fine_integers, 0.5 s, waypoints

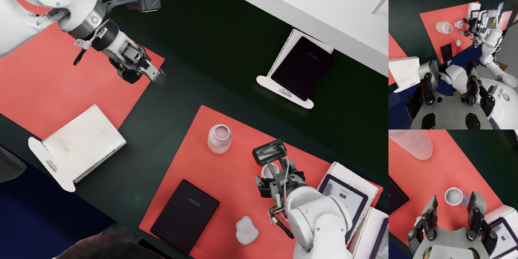R 433 -88 55, 33 44 -84, 81 -58 2, 76. L 409 224 325, 5 -65 -75, -6 -76 65, 64. Camera 208 -2 1017, 22 14 -97, 53 -85 0
43292,-8828,5470,-24828,-12894,-7568,7562,40945,22410,32536,24269,-537,832,6436

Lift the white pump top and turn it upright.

43723,-8589,4152,-24717,-13031,-7517,7103,40950,22408,32535,24278,-534,824,6315
